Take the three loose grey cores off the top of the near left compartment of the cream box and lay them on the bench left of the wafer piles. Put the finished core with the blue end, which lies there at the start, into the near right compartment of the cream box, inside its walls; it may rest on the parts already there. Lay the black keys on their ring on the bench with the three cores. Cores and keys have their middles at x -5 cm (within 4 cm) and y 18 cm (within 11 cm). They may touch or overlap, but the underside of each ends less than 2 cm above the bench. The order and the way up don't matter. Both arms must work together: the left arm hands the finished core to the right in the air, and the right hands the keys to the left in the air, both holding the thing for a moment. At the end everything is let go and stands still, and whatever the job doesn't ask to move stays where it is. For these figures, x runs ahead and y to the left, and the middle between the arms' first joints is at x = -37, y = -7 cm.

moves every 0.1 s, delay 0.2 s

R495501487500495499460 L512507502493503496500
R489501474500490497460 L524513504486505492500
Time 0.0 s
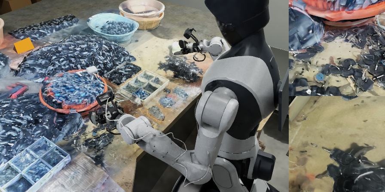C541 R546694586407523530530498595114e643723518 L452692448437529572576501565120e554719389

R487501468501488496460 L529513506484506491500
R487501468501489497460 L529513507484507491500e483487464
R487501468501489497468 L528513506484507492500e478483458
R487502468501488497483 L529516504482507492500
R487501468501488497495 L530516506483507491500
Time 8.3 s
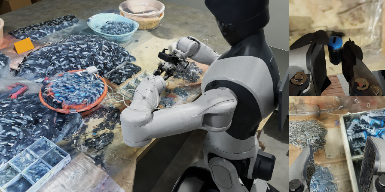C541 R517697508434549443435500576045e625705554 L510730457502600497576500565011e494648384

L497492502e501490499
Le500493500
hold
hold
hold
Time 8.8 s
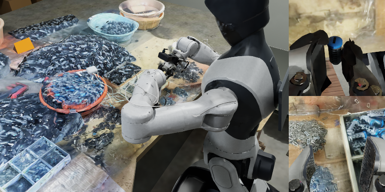C541 R517697508434549443435500576045e625705554 L510726458501600498576500566011e495644383

hold
L501490511505500495490
L501480522509500490490
L496477528510499489490
L497479528510499489490
L498481530510499489490
L499483531510499489490e498501507
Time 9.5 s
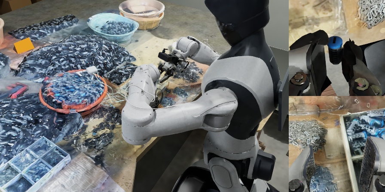C541 R517697508434549443435500576045e625705554 L511716469519597513574477563011e495645384

L499486532510499489490e498502509
L497487532510499490490
L498489534510499489490
L499490534510499488490
L498495520506499493490
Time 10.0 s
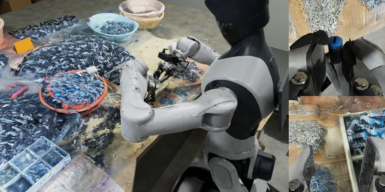C541 R517697508434549443435500576045e625705554 L512710485537588529568453557011e494647387

L498497517505499495490
L500496521506500493490
L500496521506500493490
L499498512503499496490
L499499510503499497490
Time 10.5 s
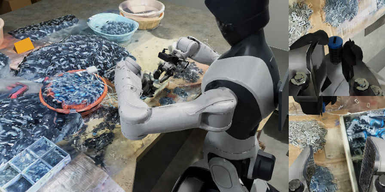C541 R517697508434549443435500576045e625705554 L512707496548579538561439551011e493651393

L499498511503500496490
L499499511503500496490
L499499509502500497490
L499499507502499497490
L500498507502499497490
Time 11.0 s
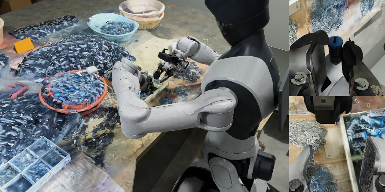C541 R517697508434549443435500576045e625705554 L512706501552574542556433548011e492654396

L500499507502500497490
L500498508503500498490
L499499504
hold
hold
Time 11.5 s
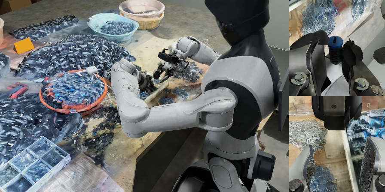C541 R517697508434549443435500576045e625705554 L512705504554571545554429546011e492655398

hold
R495505494
R490509490
R490509488
R493506491
R494505493
R494504494
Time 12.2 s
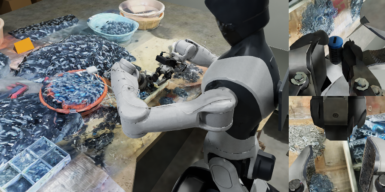C541 R514701505434549443435500576045e622706552 L512705504554571545554429546011e492655398

R495504494
R495503495
R495503495
R495502496
R496502496
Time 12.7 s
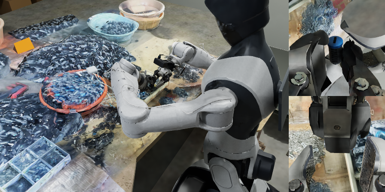C541 R511703503434549443435500576045e620708550 L512705504554571545554429546011e492655398

R498501498500500500460
R499500498500500500460
R500500499500500500469
R500500499500500501472
R500500499500500501472
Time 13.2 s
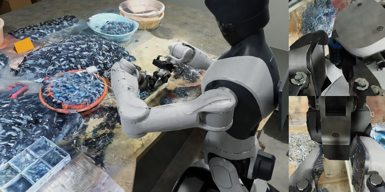C541 R510703502434549444435500576028e619708549 L512705504554571545554429546011e492655398

R500500499500500500472
hold
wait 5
L500500500500500500517
L500500500500500500517
L500500500500500500514
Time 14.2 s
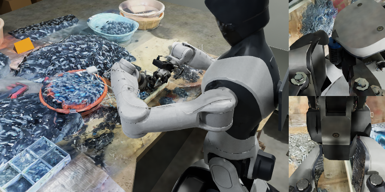C541 R510704502433549444436500577028e619708549 L512705504554571545554429546013e492655398

hold
hold
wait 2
L493490494
L485480487
R504500512506499495490 L487484491507502503500
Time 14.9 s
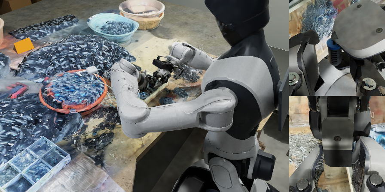C541 R510704502433549444435500576028e619707550 L512705503555571545554429546027e493655396

R508501523511498490490 L495494497514505506500
R507499530513498489490 L501502497516506506500
R507499530513498488490e487464529 L501502497516505506500
R507499531513498488490e488460529 L501502496516505506500
R507500534515498488490 L502501496516506506500
